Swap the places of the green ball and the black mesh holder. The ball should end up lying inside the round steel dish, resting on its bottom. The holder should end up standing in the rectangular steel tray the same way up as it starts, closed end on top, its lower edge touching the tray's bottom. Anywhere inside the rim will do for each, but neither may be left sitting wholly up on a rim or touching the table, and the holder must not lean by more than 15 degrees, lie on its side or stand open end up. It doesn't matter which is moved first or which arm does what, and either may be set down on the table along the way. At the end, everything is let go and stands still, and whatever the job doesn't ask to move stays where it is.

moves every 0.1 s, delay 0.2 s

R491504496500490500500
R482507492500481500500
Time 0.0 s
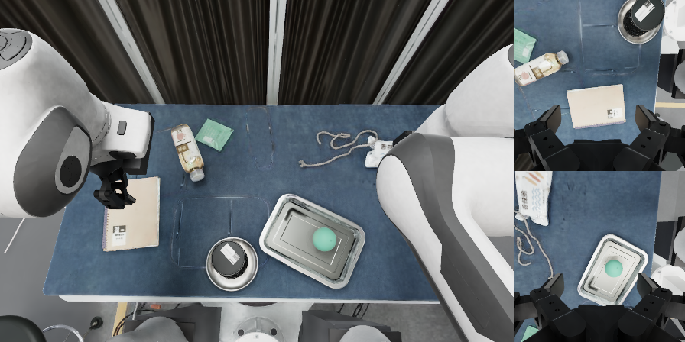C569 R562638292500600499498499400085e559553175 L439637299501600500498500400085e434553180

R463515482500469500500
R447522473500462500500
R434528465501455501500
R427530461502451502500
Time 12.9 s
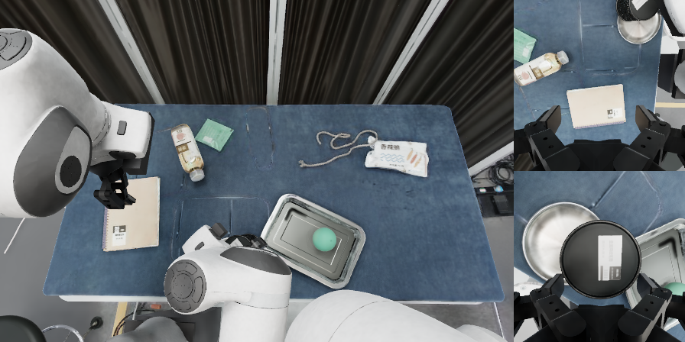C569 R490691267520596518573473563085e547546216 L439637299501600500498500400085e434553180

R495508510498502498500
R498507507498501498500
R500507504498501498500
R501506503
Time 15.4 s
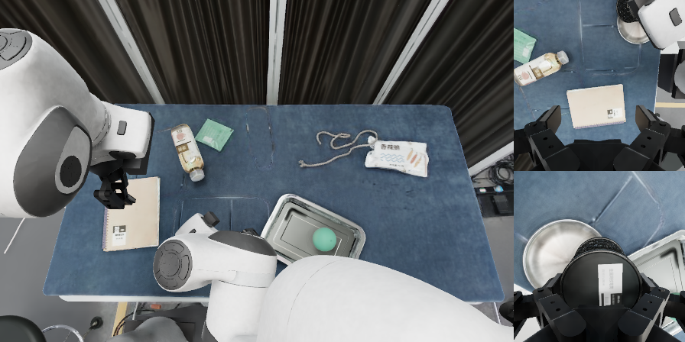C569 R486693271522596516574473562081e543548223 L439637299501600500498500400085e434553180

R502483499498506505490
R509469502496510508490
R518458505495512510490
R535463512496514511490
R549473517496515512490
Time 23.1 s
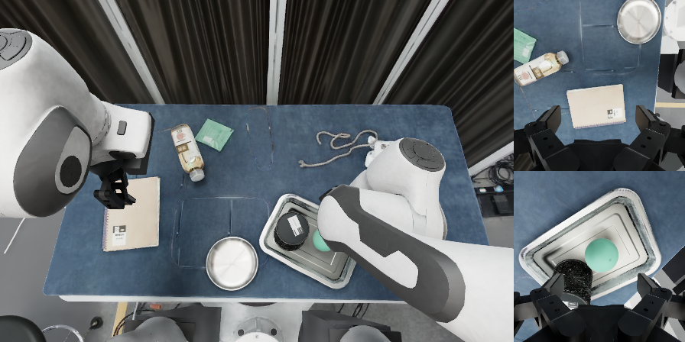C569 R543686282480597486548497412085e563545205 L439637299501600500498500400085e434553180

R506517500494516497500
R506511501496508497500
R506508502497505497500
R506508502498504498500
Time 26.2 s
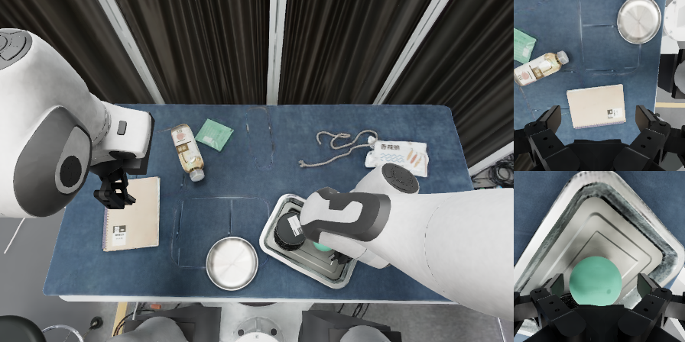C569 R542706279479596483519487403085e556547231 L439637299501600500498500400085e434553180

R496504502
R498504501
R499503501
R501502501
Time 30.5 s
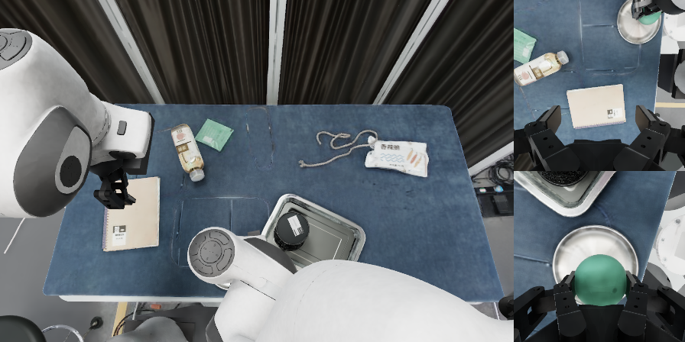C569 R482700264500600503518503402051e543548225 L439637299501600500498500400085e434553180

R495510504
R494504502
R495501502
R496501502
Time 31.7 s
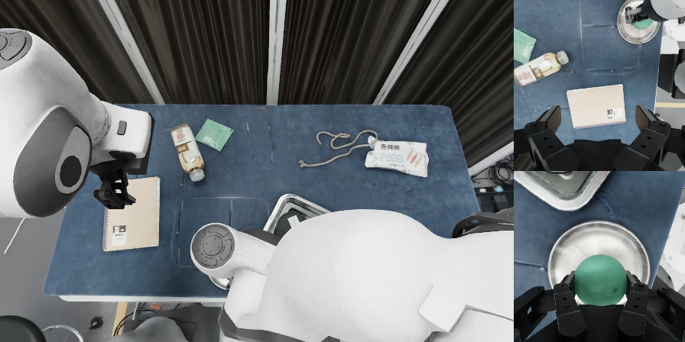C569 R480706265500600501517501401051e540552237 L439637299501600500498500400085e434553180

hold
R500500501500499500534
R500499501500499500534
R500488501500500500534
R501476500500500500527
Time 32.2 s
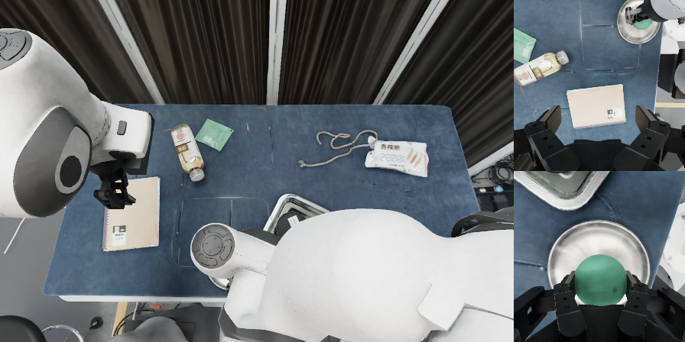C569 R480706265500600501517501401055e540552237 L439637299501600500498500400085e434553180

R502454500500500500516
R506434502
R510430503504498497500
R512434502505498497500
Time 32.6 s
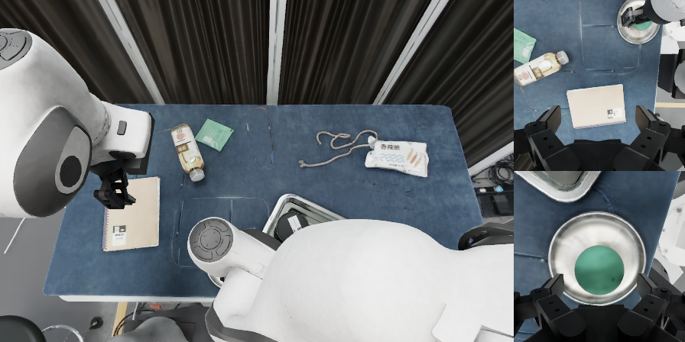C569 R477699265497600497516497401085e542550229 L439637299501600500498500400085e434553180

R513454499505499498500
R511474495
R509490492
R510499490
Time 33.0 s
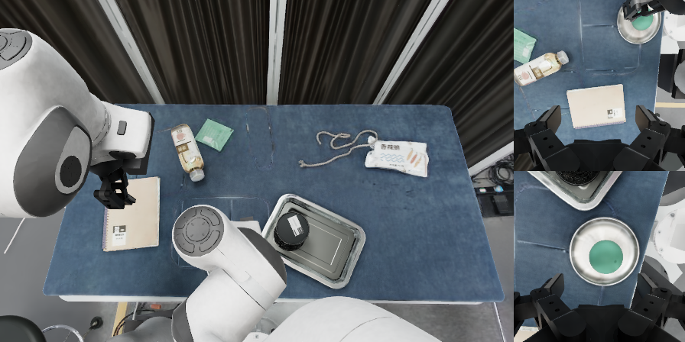C569 R478684268499600502517502401085e546546211 L439637299501600500498500400085e434553180

R510501490
R508499492
R505497495
R502495498
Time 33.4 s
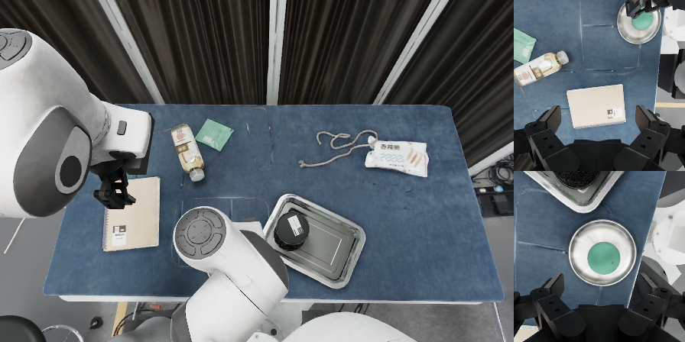C569 R480684266499600501517501402085e547546207 L439637299501600500498500400085e434553180

R501495500
R500497500
hold
hold
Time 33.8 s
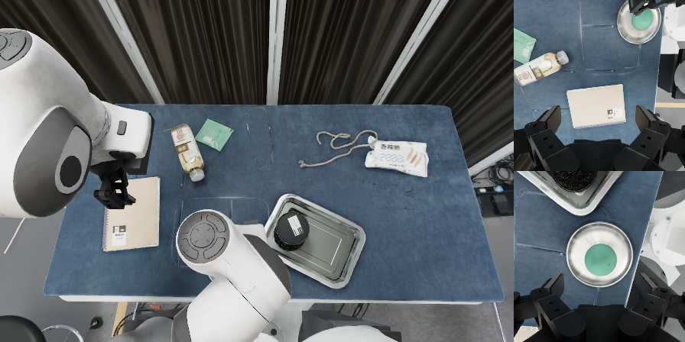C569 R480683265499600502517502402085e548546205 L439637299501600500498500400085e434553180

R499502500
R499502500
R499502500
R499502500
R499502500
R499502500
R499502500
R499502500
R499502500
R499502500
R498502500
R498502500
R498501501
R498501501
R498500502
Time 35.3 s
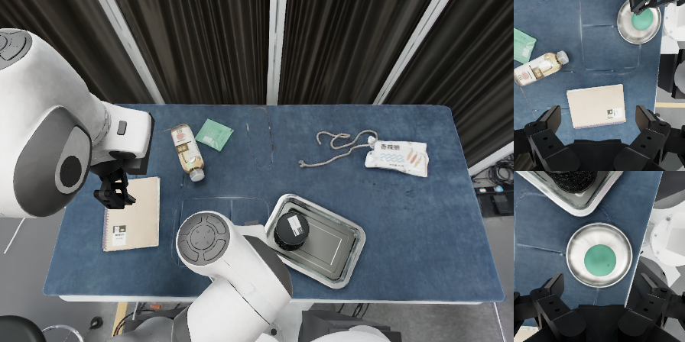C569 R481683265500600502517502402085e548546204 L439637299501600500498500400085e434553180

R498499502
R498499503
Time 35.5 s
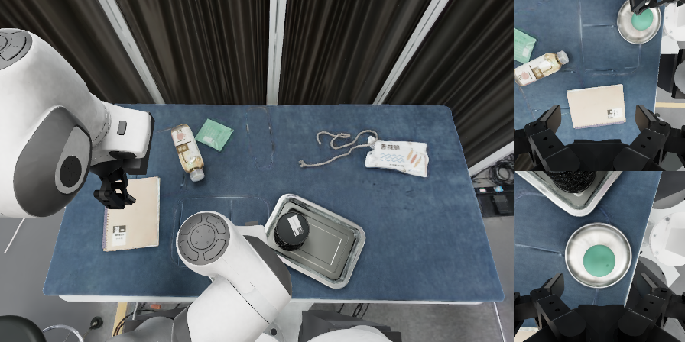C569 R481683265500600501517501402085e548546205 L439637299501600500498500400085e434553180

done
